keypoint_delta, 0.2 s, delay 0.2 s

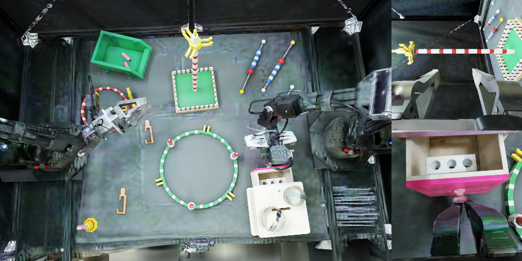R 233 990 116, 6 78 -63, -99 -1 -11, 0. L -141 854 260, 80 -1 60, 1 100 0, 49. Camera 1052, 0 98 21, 100 0 0

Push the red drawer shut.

R507501459503496497502497498 L500500500500505500500496500
